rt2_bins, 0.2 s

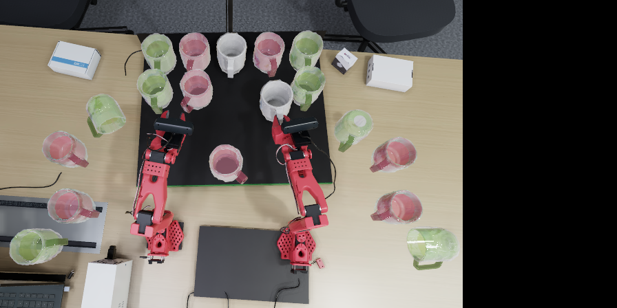R 323 -124 130, 84 19 -51, -22 98 1, 12. L 290 162 182, 84 -9 -53, -12 -99 -1, 35. Camera 2 0 919, 25 1 -97, 6 -100 0

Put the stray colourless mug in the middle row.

0 128 128 129 129 125 128 255 128 128 128 128 128 128 176
